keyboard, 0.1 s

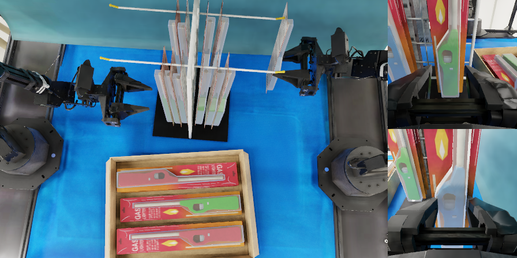R 227 755 383, -99 12 8, 8 0 100, 36. L -119 760 293, 100 -1 -7, -7 -1 -100, 50. Camera 916, 1 96 27, 100 -1 0

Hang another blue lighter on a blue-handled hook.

R> a2 f2 l1 x36
